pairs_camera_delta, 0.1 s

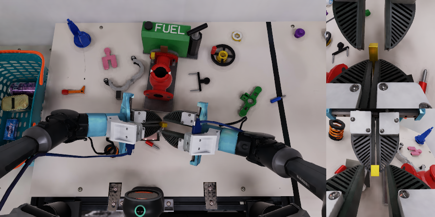R 12 47 626, -86 -17 47, 10 -98 -17, 27. L -19 40 647, 85 1 53, -11 98 15, 3. Camera 709, -1 -28 -96

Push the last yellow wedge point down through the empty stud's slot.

R: position x=-1 y=+0 z=+0 grip=-4 | L: position x=+0 y=+0 z=+0 rotation rx=+0.0 ry=+0.0 rz=+0.0 grip=-3
